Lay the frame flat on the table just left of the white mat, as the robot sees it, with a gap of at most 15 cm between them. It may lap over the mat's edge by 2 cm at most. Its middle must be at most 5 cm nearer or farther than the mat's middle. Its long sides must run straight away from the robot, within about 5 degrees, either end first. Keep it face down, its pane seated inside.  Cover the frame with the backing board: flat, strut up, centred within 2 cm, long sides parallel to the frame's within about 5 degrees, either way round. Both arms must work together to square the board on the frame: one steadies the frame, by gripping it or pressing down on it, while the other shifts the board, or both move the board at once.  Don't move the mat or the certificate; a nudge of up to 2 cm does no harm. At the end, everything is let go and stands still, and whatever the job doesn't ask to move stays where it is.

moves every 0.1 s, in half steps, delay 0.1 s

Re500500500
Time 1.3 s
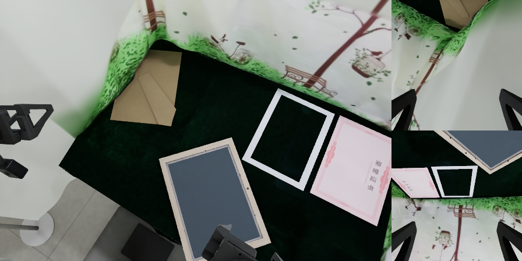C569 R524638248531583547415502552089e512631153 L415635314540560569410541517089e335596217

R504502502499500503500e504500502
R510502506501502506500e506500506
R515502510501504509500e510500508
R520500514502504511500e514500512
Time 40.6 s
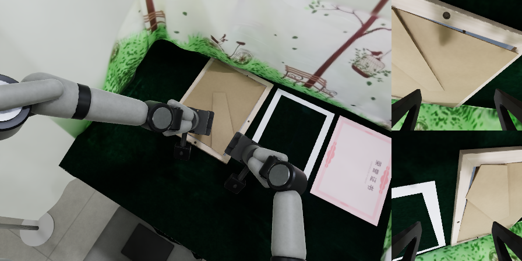C569 R533698309493589545415471544078e530631208 L496696332514591539403505523078e422594295

R521466481499504494500 L472480507502494503500
R513470487501504495500 L480484505503496501500
R506468490 L477486500501496502500
R507466489502502496500 L476486498502496503500
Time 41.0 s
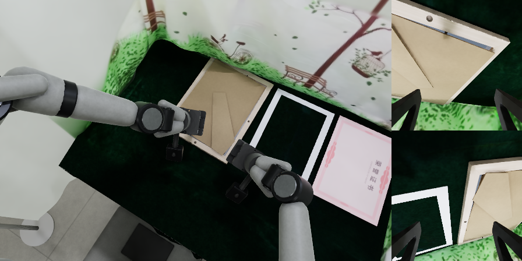C569 R534695303495590543416473546079e532626202 L490692331510591540402503519079e419589295

R514472489500504496500 L480486505502494503500
R509472495 L483488503
R507472500 L485492502
R510472501502502496500 L486492504
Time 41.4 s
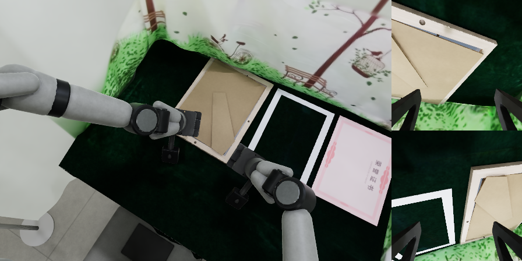C569 R535693299496591541416474548079e533623199 L487691330508591540401501517079e417586295

R510474501 L487492505503496501500
R506472503 L489492504
R506472503504502495500 L489492504
R507474508 L491496505
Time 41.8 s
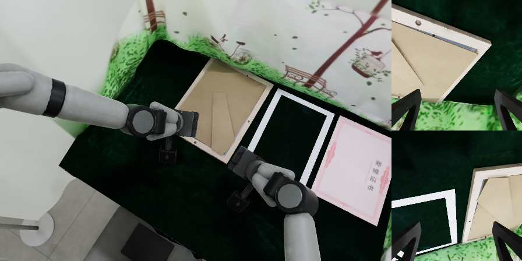C569 R535692297496591540416475549079e533621197 L485689329507591540401501516079e415585295

R508478509 L493496509
R507478512 L497498506
R507480512 L497498506
R505480513 L497498506
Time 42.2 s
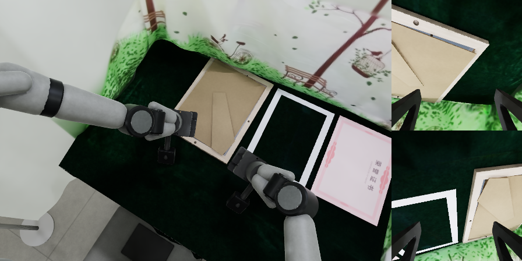C569 R535691296497592540416476549079e534621197 L484689329507591540401501516079e415584295

R505480513 L497498506
R506482510 L499498505
R504488507 L500498504
R502496503
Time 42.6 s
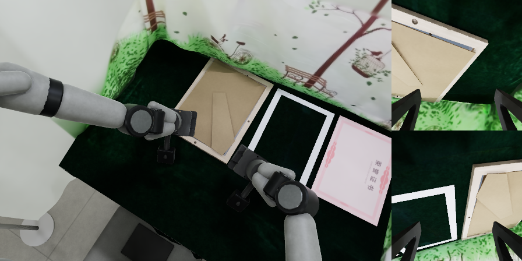C569 R535690297498591541416476549079e534620197 L484689329507591541401500515079e415584295

R501496502
hold
hold
hold
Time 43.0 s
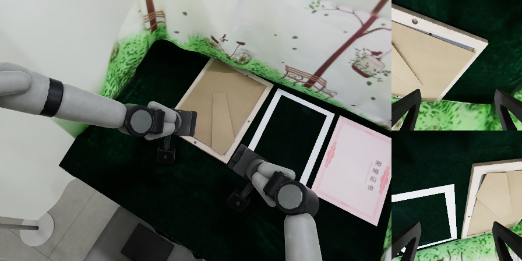C569 R535689297498591541416476549079e534620197 L484689329507591541401500515079e415584295

hold
hold
hold
hold
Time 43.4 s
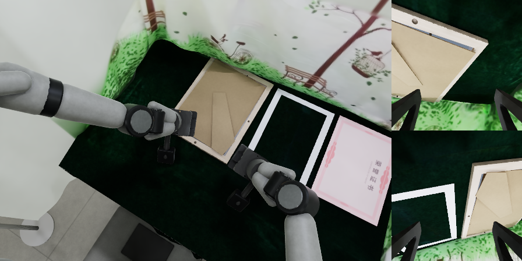C569 R535689297498591541416476549079e534620197 L484689329507591541401500515079e415584295

hold
hold
hold
hold
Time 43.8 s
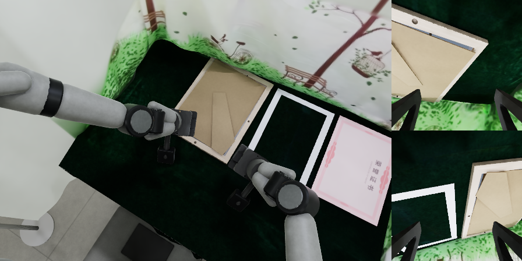C569 R536689297498591541416476549079e534620197 L484689329507591541401500515079e415584295

done
